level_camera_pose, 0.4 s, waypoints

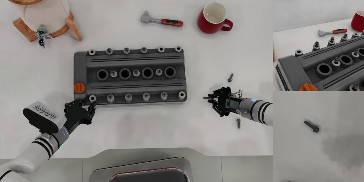R 240 899 157, -44 83 33, -2 36 -93, 12. L -143 851 133, 41 65 63, 88 -11 -46, 22. Camera 972, 0 98 20, 100 0 0
R560725289456583533498536407012 L464713283541565563588489454022

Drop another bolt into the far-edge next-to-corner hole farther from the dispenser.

R553717299449572548524565428000 L453716279531579552594481472023
